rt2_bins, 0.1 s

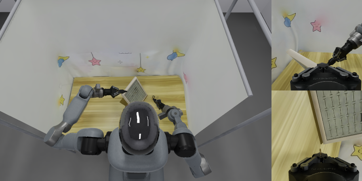R 446 -139 44, 71 43 -56, 47 30 83, 2. L 436 85 212, 20 -93 -30, -98 -20 -2, 0. Camera -153 9 1331, 47 0 -88, 0 -100 0

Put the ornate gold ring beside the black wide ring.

0 128 126 123 128 129 127 255 128 128 128 128 128 128 255
